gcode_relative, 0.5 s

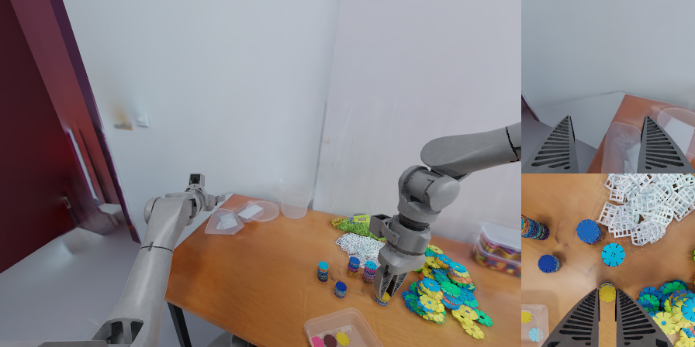R 140 -322 37, 0 0 -100, 25 -97 0, 28. L 509 233 116, 88 1 -47, 1 -100 -1, 119. Base. Camera -240 25 584, 90 -1 -43, -1 -100 0

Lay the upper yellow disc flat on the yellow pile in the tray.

T1 G91 G1 X0.3 Y-0.5 Z0.4 A0.0 B0.0 C0.0 S20.2
